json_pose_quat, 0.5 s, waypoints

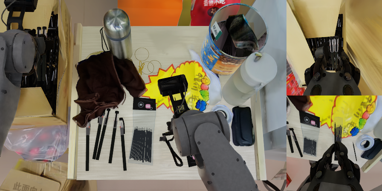R 365 -49 53, 26 6 -96, 23 -97 0, 2. L 564 319 117, 45 -1 -89, -2 -100 0, 27. Camera 226 52 977, 22 0 -98, 0 -100 0
{"right": {"position": [0.365, -0.049, 0.053], "rotation": [0.013, -0.985, -0.113, -0.132], "gripper": 0.002}, "left": {"position": [0.564, 0.319, 0.117], "rotation": [0.001, 0.973, -0.011, 0.230], "gripper": 0.027}}

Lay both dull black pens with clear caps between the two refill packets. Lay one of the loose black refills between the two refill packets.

{"right": {"position": [0.364, -0.049, 0.053], "rotation": [0.012, -0.985, -0.112, -0.132], "gripper": 0.000}, "left": {"position": [0.574, 0.322, 0.141], "rotation": [0.000, 0.972, -0.009, 0.233], "gripper": 0.000}}
